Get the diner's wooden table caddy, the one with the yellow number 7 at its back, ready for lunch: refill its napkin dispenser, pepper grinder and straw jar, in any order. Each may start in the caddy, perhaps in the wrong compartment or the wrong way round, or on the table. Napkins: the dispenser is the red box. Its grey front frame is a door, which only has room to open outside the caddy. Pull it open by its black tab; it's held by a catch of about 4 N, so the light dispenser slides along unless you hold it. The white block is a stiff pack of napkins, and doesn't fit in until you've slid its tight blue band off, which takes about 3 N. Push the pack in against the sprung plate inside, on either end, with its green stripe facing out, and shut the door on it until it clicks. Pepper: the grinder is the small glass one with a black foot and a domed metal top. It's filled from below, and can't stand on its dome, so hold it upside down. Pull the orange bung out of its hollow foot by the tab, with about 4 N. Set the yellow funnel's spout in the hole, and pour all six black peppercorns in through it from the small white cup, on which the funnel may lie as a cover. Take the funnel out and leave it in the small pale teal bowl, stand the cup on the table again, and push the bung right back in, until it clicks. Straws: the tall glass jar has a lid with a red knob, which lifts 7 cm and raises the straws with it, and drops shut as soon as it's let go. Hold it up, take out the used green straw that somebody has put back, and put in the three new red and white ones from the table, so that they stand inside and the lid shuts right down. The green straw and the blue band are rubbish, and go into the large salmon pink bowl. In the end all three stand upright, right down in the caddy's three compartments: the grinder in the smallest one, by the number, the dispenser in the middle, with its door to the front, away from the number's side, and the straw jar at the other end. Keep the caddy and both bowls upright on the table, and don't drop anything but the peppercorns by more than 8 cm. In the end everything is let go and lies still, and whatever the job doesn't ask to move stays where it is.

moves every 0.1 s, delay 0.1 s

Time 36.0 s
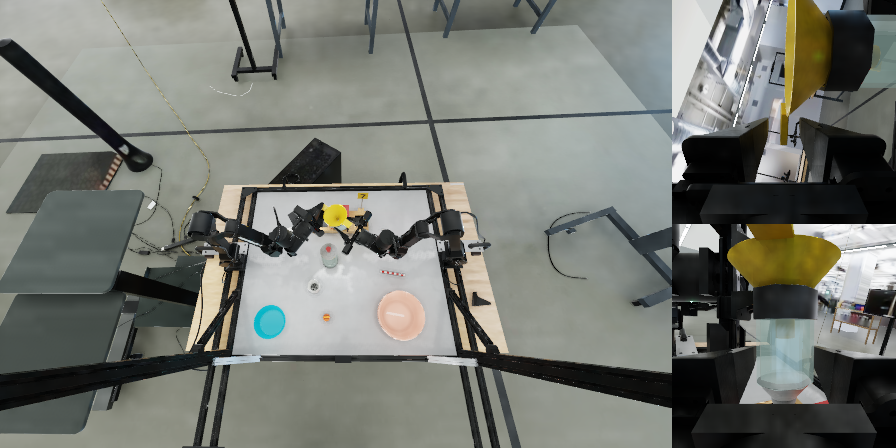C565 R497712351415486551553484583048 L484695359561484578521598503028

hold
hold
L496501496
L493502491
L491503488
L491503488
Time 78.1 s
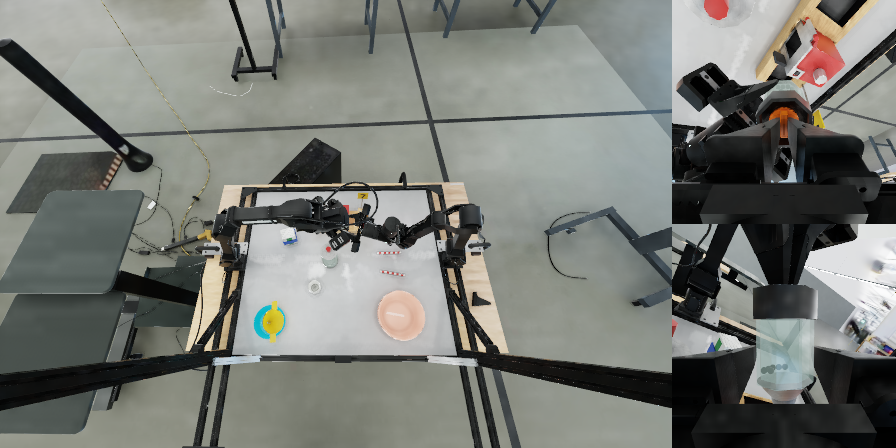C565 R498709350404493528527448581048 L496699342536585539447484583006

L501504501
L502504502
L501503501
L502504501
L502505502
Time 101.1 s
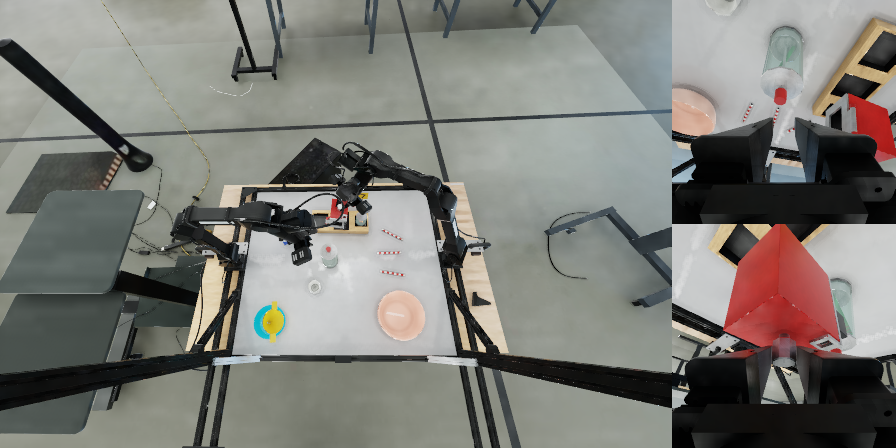C565 R497704359445577467565514425020 L474699323544590504476507597019

R499492496
hold
hold
hold
hold
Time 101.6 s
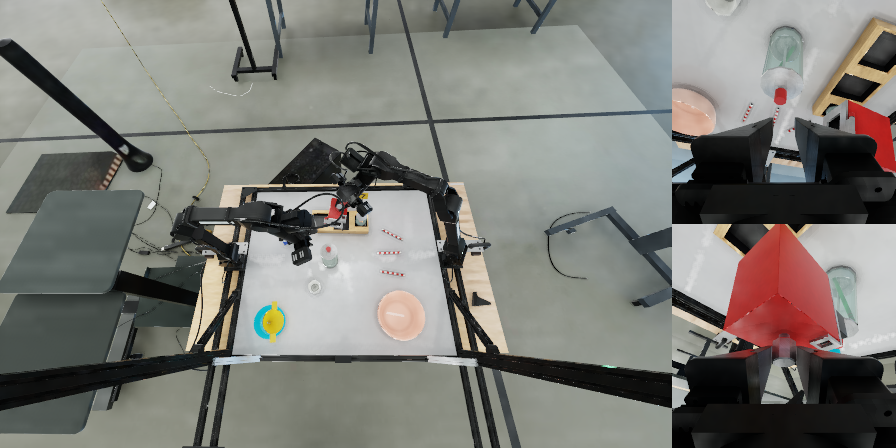C565 R497700357443577470563517425020 L474699323544590504476507597019

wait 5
R501499498500501499490
R500498492499503498490
R500497483498505496490
R501495475497508494490
R503493469496510492490
R506493464495513491490
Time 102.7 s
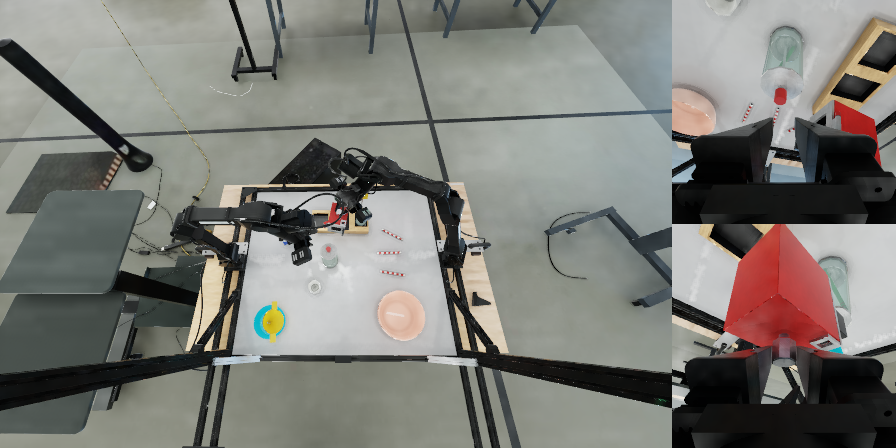C565 R497699349446579472558511419020 L474699323544590504476507597019

R508490461496514491490
R510490461496516492490
R511489462497517493490
R513489463497517494490
R514489466497516495490
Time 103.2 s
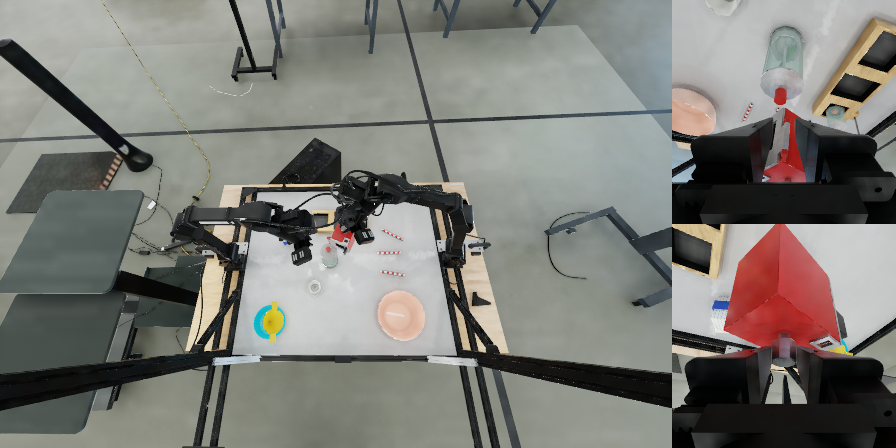C565 R501693330451585481535500406020 L474699323544590504476507597019

R515489471497515496490
R514490475497513497490
R512492480498511499490
R509493486499509500490
R506497492499506499490
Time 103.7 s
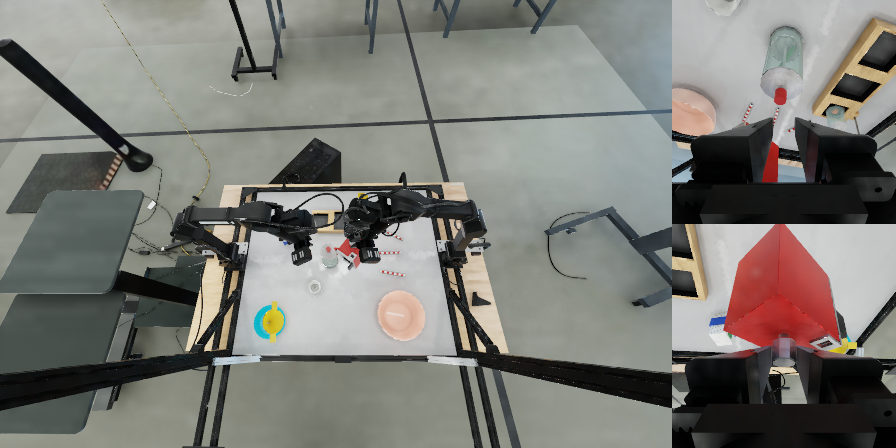C565 R508688317452587489513495401020 L474699323544590504476507597019

R502499498
hold
hold
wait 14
R495503497501501501490
R482514488502504501490
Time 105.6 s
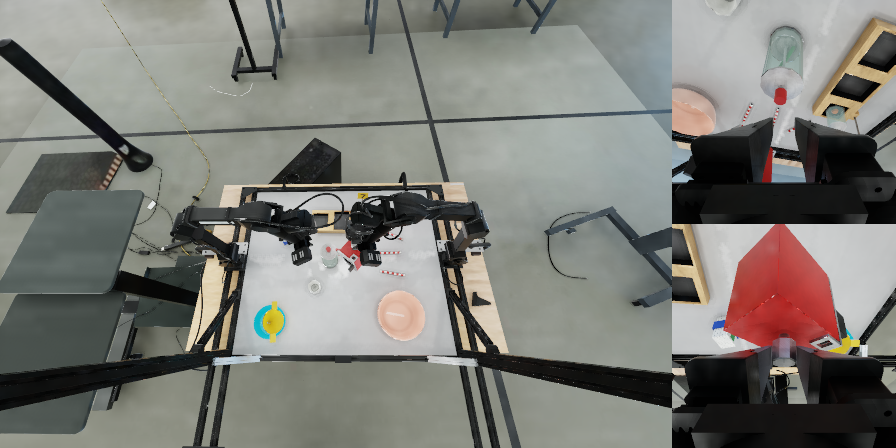C565 R509687316452587491509494401020 L474699323544590504476507597019

R467531475503508500490
R456545461503512501490
R454555449503514503490
R459559439503514505490
R468559437502514507490
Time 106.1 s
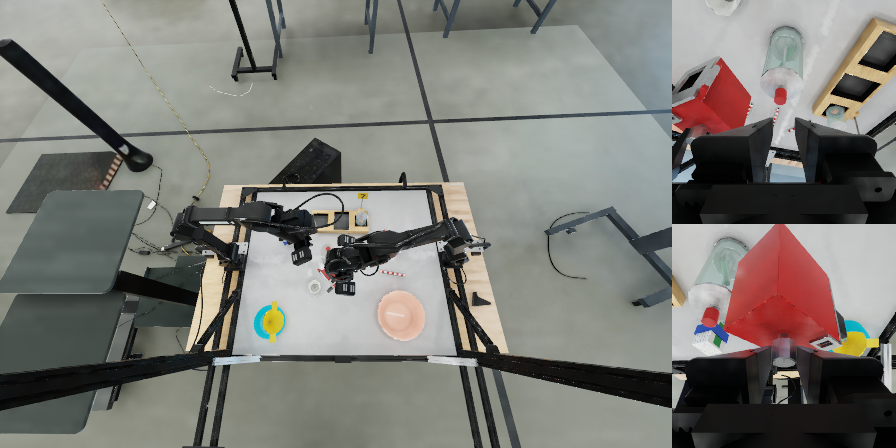C565 R491707297448586504493500400020 L474699323544590504476507597019

R479553440501512509490
R489543451501510508490
R496526470500506505490
R498509489500503502490
hold
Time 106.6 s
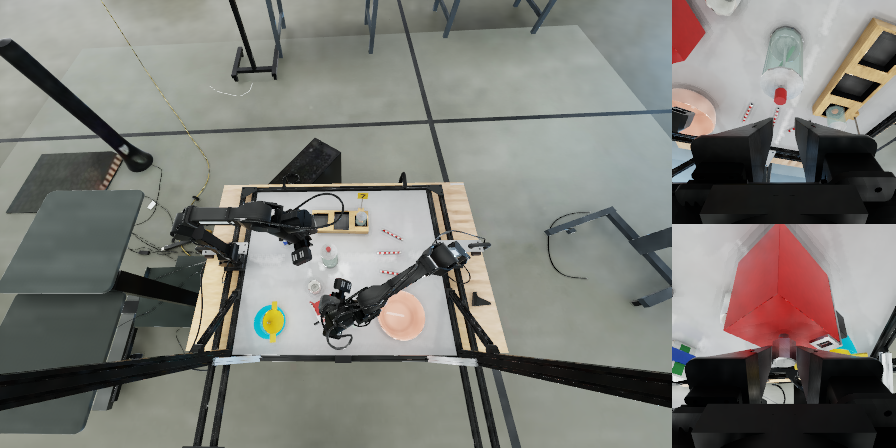C565 R484729274441579514477500403020 L474699323544590504476507597019

hold
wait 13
R500502500
R500504501
R500505500
R500505500
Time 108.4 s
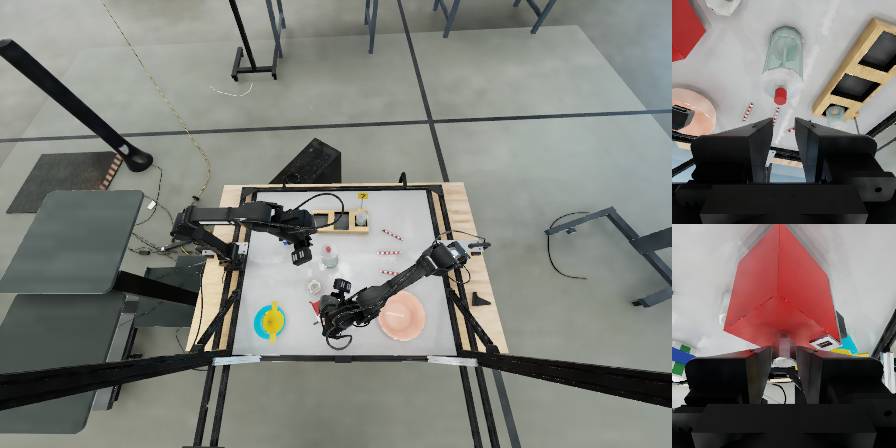C565 R483729274441579515477501403020 L474699323544590504476507597019

R500504500
R500505500
R500503500
R500503500
R500503500
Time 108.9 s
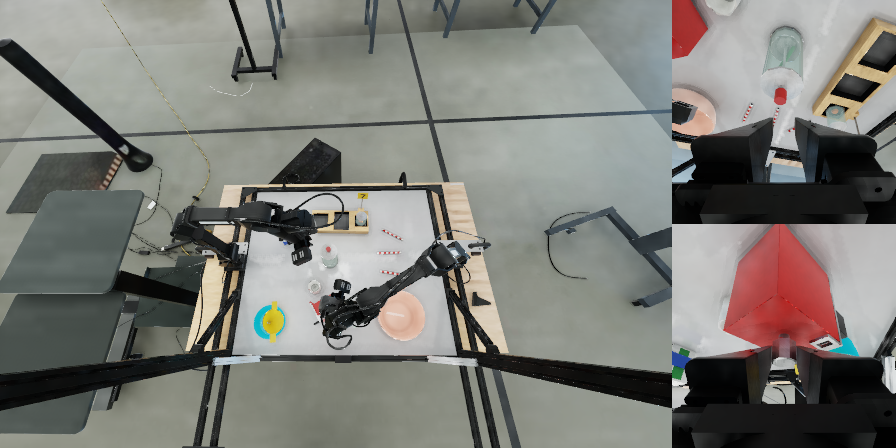C565 R484732274441579515477501403020 L474699323544590504476507597019

hold
hold
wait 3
L501501497
L504505487500499501500
L507509472501498501500
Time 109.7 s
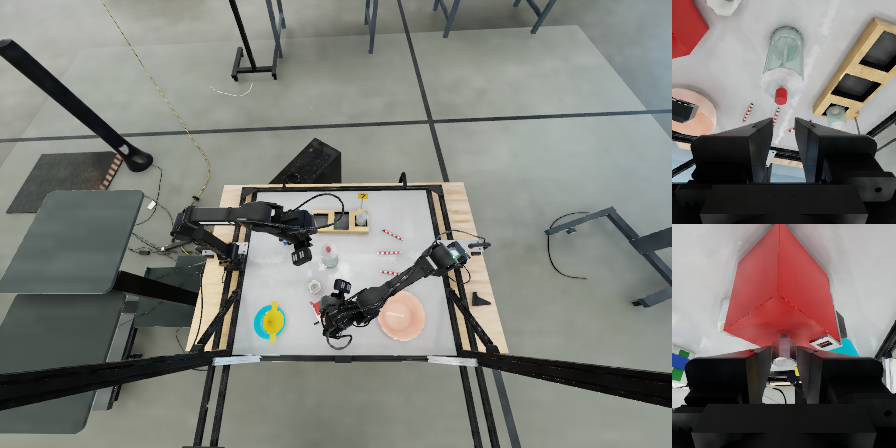C565 R484732274441579515477501403020 L474699322544590504476507597019

L508514457502497501500
L508516446503497501500
L505519437504497500500
L500518431504498497500
L493519428504498495500
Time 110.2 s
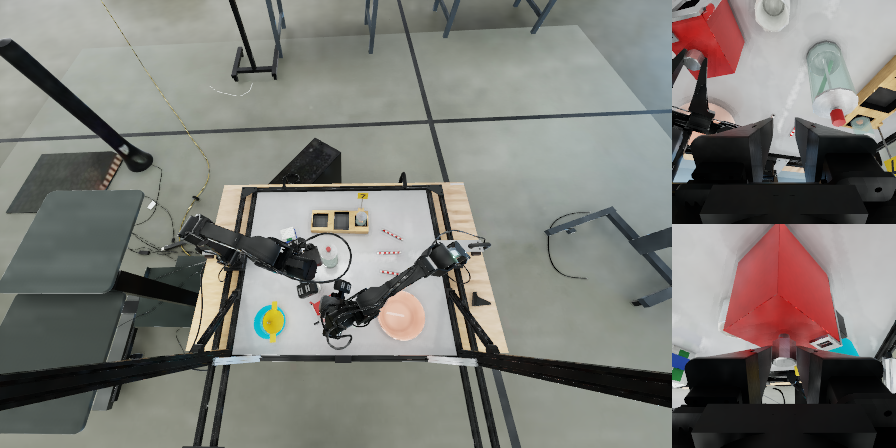C565 R484732274441579515477501403020 L477707297543590512472501596019

L487517430503499494500
L483516436502499493500
L482513446501500493500
L485510459501500494500
L490505476500500496500
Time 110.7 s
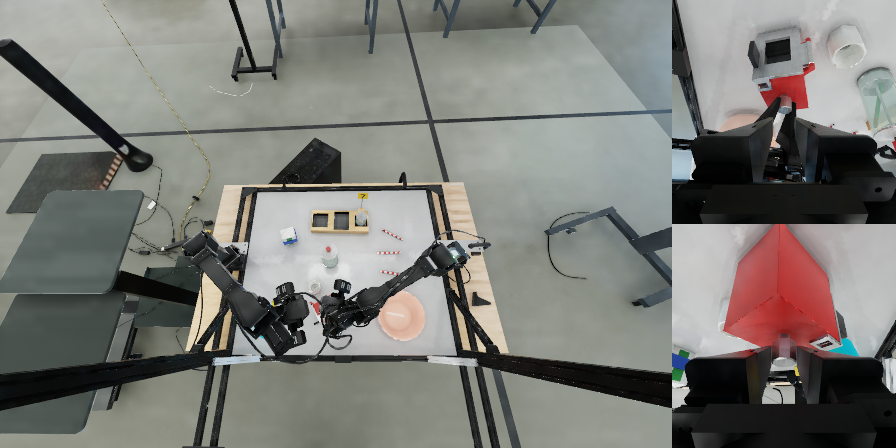C565 R484732274441579515477501403020 L470715266552584517471499596019

L496501490
hold
hold
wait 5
L504513496499497502500
L512541490497490505500
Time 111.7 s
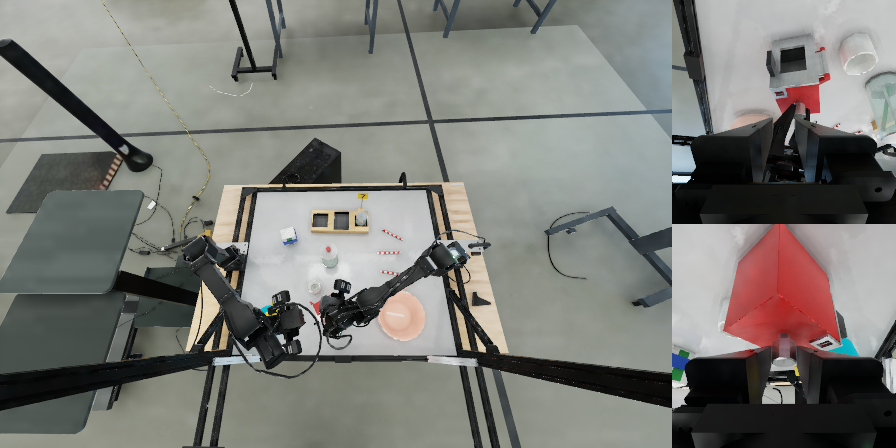C565 R484732274441579515477501403020 L468717262554582517471499596019

L516565486496484507500
L513559489497485505500
L506528495498493502500
L502506499
hold
